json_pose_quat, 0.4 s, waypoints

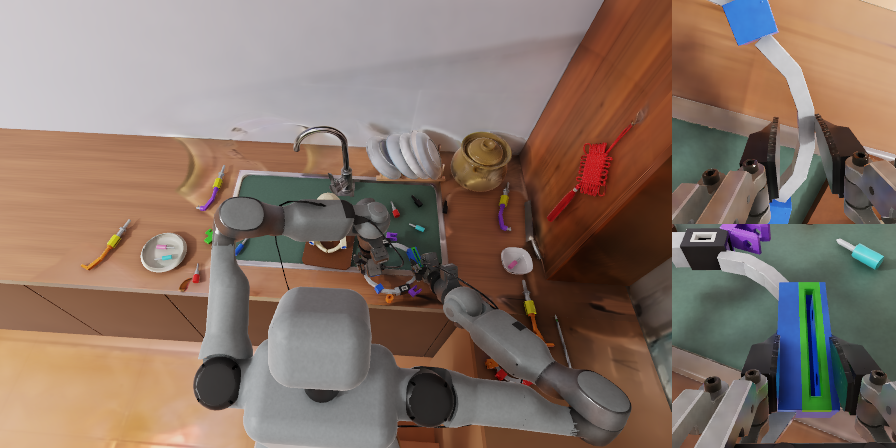R 480 -265 52, 75 26 -61, 34 -94 1, 31. L 423 -102 55, 1 -2 -100, -34 94 -2, 22. Camera -163 -35 1227, 55 3 -84, 6 -100 0
{"right": {"position": [0.480, -0.265, 0.052], "rotation": [0.071, -0.883, -0.158, -0.436], "gripper": 0.031}, "left": {"position": [0.423, -0.102, 0.055], "rotation": [0.002, -0.171, 0.985, -0.010], "gripper": 0.022}}

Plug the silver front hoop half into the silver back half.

{"right": {"position": [0.513, -0.279, 0.038], "rotation": [0.070, -0.883, -0.156, -0.437], "gripper": 0.021}, "left": {"position": [0.423, -0.075, 0.101], "rotation": [0.004, -0.170, 0.985, -0.009]}}
